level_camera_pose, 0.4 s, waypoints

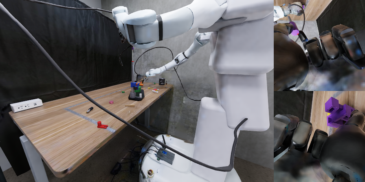R 31 238 1379, 2 49 87, 98 15 -10, 85, tips -35 -114 246, -33 -216 246, -5 -143 145, 21 -138 143, 37 -147 131. L -41 -152 918, 27 86 44, -47 -28 84, 13, tips -39 155 227, -40 180 226, -20 155 132, 0 156 130, 15 166 116. Camera 294, 0 26 97, 100 0 0
R508560595502549587598515490085t500500500i500500500m500500500r500500500l500500500 L490462480527586544453472584013t500500500i500500500m500500500r500500500l500500500

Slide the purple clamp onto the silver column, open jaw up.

R508565602501549587598516490087i500501500 L490462480527586544453472584000
